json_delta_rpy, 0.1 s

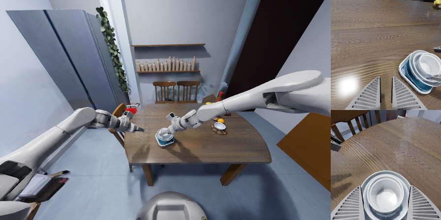R 591 32 120, 46 46 -76, 71 -70 1, 101. L 581 223 140, 50 -38 -78, -35 -91 22, 24. Base. Camera 51 27 689, 83 0 -56, -1 -100 -2

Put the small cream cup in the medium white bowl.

{"right": {"position": {"x": -0.4, "y": -1.0, "z": 3.6}}}
